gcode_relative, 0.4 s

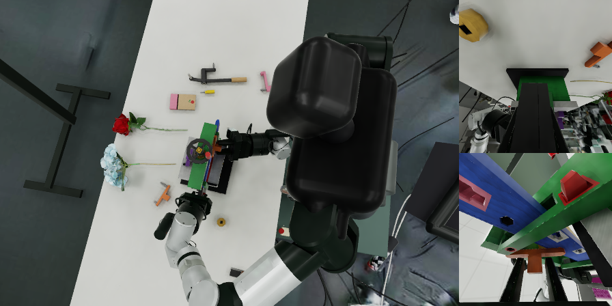R 285 -15 186, 88 36 32, 0 67 -74, 30. L 323 167 137, -2 -56 -83, 100 -2 -1, 33. Camera 198 234 1250, 5 -22 -97, -98 -22 0

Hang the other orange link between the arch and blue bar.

T1 G91 G1 X-13.3 Y-5.8 Z-5.4 A-0.3 B0.0 C0.0 S31.5
T2 G91 G1 X1.0 Y10.2 Z14.6 A0.0 B0.0 C0.0 S32.7
